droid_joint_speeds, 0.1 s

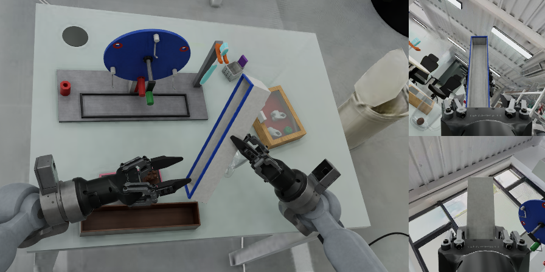R joints -63 54 5 83 78 -4 -63, 460 -102 249, 42 80 44, 79 -8 -60, 52. L joints 46 -47 28 -79 -84 -4 61, 412 -20 191, 16 -95 28, -79 5 61, 71. Camera 161 195 880, 40 -33 -86, -13 -94 31

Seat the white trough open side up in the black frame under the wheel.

[0.00, 0.10, -0.02, 0.01, 0.01, 0.02, 0.00, 0.63, 0.00, 0.00, 0.00, 0.00, 0.00, 0.00, 0.00, 0.30]
